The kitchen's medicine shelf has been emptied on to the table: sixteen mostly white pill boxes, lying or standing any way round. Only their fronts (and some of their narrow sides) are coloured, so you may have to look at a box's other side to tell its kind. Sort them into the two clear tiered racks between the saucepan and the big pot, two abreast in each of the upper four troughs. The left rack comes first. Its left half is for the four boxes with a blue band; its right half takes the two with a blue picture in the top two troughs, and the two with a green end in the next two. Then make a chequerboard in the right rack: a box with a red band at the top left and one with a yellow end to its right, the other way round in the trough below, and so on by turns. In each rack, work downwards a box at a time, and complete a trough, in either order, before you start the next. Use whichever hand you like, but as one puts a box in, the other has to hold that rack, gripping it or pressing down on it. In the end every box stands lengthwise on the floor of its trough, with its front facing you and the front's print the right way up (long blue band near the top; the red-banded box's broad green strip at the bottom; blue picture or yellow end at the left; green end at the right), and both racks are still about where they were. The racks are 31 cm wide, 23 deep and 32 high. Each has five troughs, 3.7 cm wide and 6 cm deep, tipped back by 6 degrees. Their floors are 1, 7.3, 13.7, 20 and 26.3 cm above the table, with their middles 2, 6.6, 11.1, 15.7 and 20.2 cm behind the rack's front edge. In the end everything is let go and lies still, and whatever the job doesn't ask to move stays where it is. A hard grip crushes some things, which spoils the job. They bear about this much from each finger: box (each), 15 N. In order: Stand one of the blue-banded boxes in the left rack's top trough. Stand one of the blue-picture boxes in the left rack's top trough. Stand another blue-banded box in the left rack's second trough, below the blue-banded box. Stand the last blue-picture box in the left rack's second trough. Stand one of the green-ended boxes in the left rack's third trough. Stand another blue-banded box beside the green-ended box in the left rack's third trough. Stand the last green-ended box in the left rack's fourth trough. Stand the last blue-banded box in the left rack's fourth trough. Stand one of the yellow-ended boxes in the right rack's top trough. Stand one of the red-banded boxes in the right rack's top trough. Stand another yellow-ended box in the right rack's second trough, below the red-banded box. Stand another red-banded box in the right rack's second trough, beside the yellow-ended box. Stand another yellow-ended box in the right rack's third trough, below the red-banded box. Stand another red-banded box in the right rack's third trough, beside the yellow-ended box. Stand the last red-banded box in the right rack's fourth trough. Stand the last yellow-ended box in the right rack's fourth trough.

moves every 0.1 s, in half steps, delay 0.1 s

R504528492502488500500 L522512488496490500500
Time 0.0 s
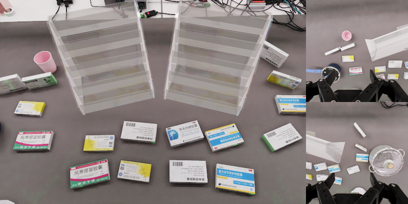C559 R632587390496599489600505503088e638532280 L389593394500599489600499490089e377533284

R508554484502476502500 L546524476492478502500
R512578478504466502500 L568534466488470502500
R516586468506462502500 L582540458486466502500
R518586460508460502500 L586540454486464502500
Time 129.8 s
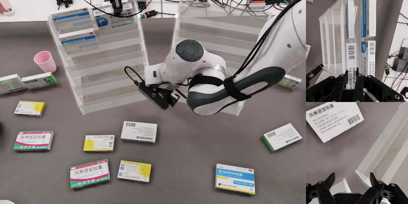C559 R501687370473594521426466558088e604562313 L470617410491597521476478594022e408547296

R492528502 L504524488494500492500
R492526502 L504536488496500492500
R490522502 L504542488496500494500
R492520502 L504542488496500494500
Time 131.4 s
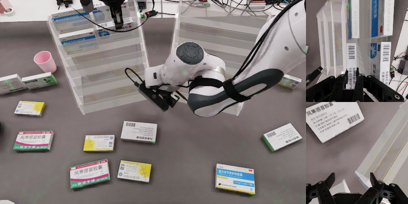C559 R500689370472593522426464557088e604562314 L470630409492598519475479595022e408547296

R498518500 L512500492496500494500
R498518500 L508500494
R498518500 L504500498
R498518500
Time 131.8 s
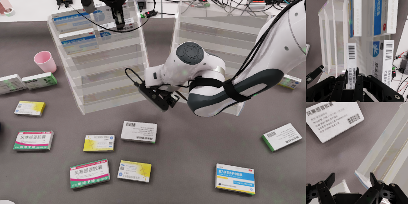C559 R500689370472593522426464557088e604562314 L471630408494598518475481595022e408547296

R498518500
R498518500
R498518500
R498518500
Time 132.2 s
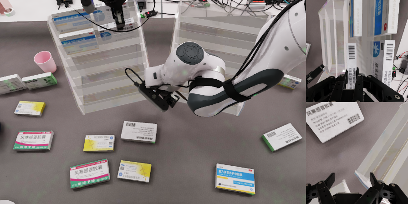C559 R500689370472593522426464557088e604562314 L471630408495598518474481595022e408547296

R498518500
R498518500 L500498500500500502507
R498518500 L500500500500500502507
R498518500 L500500500500500502506
R498518500
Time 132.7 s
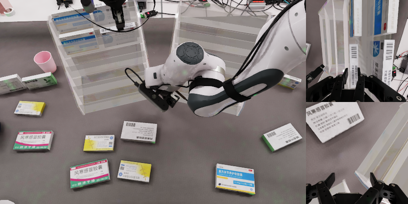C559 R500689370472593522426464557088e604562314 L471630408495598518475482595028e408547296

R498518500
R498518500
R498518500
R498518500
R498518500
R498518500
R498518500
R498518500
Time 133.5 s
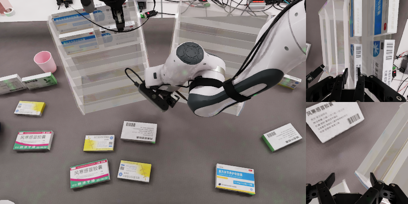C559 R500689370472593522426464557088e604562314 L471630408495598518475482595028e408547296

R498518500 L502472492498508502500
R498518500 L506444484496514502500
R498518500 L506444484498514502500
R498518500 L508456476494524502500
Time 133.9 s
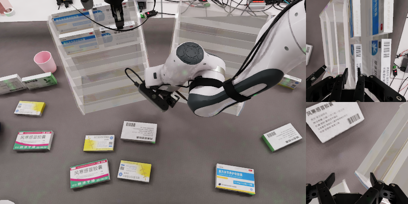C559 R500689370472593522426464557088e604562314 L472626407494598517478483596028e408546296

R498518500 L508478470490536504500
R498518500 L508496464486544504500
R498518500 L512504464484548502500
R498518500 L512508464482550500500
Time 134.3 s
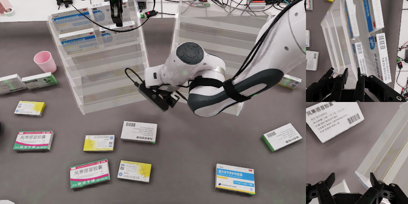C559 R500689370472593522426464557088e604562314 L473622402494599513497487599028e407546295

R498518500 L512508464482550498500
R500488500494504498500 L510508468484544496500
R504458498490508500500 L510508472484538496500
R508430498488510500500 L510506474486534496500
